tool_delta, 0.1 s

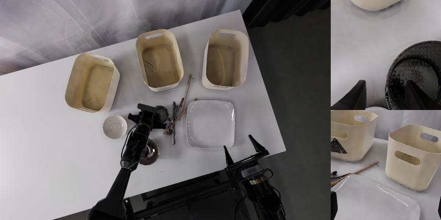R 288 741 -80, -38 24 89, 90 -12 41, 100. L -66 844 44, 13 87 47, 96 1 -28, 37. Camera 918, 0 100 7, 100 0 0

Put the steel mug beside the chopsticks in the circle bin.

L507499502500503500494
